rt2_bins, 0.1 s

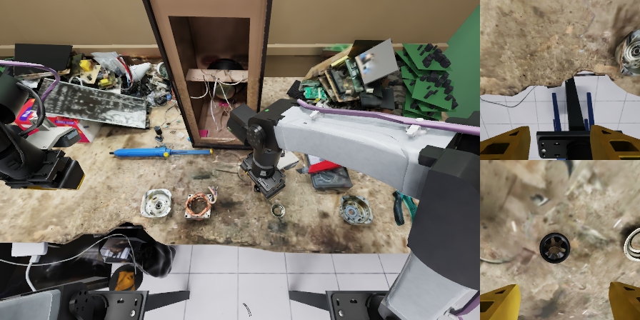R 285 -62 64, 1 1 -100, -81 -58 -1, 57. L 228 356 181, -1 0 -100, 0 -100 0, 37. Camera 52 -8 556, 53 0 -85, 0 -100 0

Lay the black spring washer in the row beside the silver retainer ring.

0 129 129 128 128 128 127 102 128 128 128 128 128 128 153
